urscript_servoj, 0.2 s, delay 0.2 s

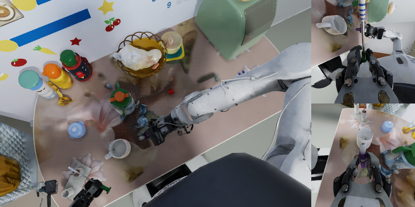R joints 10 -37 -47 -117 -37 -6 -9, 293 -26 132, 11 86 -49, 99 -6 11, 20. L joints 91 24 -46 -131 -49 -39 -15, 234 197 243, 29 -87 -40, 1 -41 91, 12. Camera 213 -20 914, 22 -14 -97, -54 -84 0
servoj([0.1679, -0.6521, -0.8141, -2.0417, -0.6529, -0.0998, -0.1559]) # right
rq_move(212) # right
servoj([1.5859, 0.4261, -0.7950, -2.2880, -0.8592, -0.6819, -0.2536]) # left
rq_move(230) # left

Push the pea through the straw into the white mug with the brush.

servoj([0.2117, -0.6439, -0.8226, -2.0730, -0.5816, -0.1068, -0.0253]) # right
rq_move(255) # right
servoj([1.5536, 0.4178, -0.7111, -2.2656, -0.6413, -0.7204, -0.0762]) # left
rq_move(255) # left
